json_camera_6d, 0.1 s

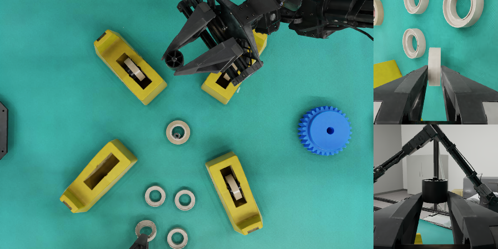R -12 -90 488, -75 52 -40, -58 -81 3, 23. L -84 229 676, 31 -70 64, 0 68 74, 11. Camera 722, 0 -2 -100
{"right": {"position": [-0.012, -0.090, 0.488], "rotation": [0.312, -0.250, -0.916, -0.580, -0.814, 0.025], "gripper": 0.023}, "left": {"position": [-0.084, 0.229, 0.676], "rotation": [0.949, 0.229, -0.216, 0.005, 0.676, 0.737], "gripper": 0.011}}

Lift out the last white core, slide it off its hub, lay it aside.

{"right": {"position": [-0.014, -0.091, 0.492], "rotation": [0.307, -0.249, -0.919, -0.583, -0.812, 0.025], "gripper": 0.000}, "left": {"position": [-0.081, 0.229, 0.672], "rotation": [0.948, 0.223, -0.225, 0.015, 0.676, 0.736], "gripper": 0.050}}
